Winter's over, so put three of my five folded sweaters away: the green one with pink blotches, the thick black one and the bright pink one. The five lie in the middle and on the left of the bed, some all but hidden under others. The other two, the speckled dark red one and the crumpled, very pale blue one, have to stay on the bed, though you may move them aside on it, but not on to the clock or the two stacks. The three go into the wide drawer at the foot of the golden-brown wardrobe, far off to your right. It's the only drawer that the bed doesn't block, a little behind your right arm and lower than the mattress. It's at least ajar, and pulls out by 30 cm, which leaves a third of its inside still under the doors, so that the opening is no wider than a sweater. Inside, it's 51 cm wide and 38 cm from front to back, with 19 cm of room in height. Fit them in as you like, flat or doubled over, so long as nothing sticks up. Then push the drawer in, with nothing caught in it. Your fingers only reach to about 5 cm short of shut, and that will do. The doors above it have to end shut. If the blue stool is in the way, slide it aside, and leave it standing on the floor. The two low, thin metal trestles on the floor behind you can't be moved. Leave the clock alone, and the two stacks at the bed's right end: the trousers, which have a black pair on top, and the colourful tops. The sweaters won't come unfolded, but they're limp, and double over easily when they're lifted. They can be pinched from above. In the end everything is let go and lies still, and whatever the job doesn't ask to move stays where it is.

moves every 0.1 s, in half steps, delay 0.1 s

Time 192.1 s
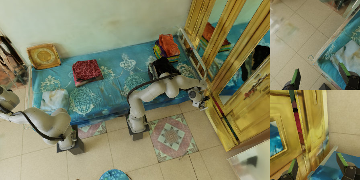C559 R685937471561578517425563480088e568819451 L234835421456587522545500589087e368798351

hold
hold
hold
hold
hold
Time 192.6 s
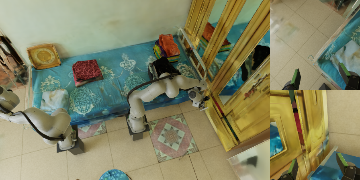C559 R685937471561578517425563480088e568819451 L234835421456587522545500589087e368798351

hold
hold
hold
hold
hold
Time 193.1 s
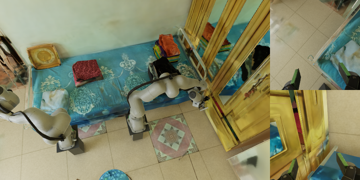C559 R685937471561578517425563480088e568820451 L234835421456587522545500589087e368798351

hold
hold
hold
hold
hold
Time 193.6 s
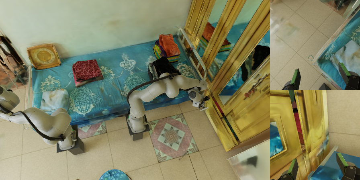C559 R685937471561578517425563480088e568820451 L234835421456587522545500589087e368798351

done
